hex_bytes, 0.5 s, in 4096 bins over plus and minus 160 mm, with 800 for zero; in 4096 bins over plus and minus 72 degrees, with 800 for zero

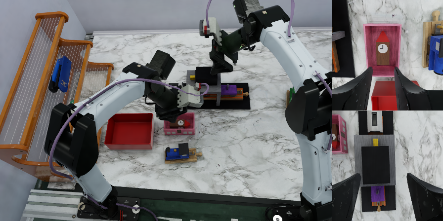R 76 686 569, -75 65 11, 9 -7 99, 76. L -63 772 428, 48 87 -2, -5 1 -100, 34. Camera 865, -10 86 50, 99 12 0

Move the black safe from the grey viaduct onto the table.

7DB7E08608057F180C1C27F77FA7FF8008008009B7
